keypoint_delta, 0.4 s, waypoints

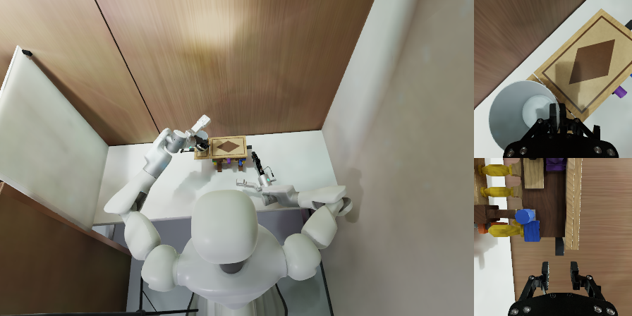R 62 1151 715, -30 0 95, -1 -100 0, 29. L -187 1041 736, 35 77 54, 76 11 -65, 4. Camera 1298, -2 85 52, 100 3 0

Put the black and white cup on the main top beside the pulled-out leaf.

R500500500500504500500495500 L499502499496500503503501497
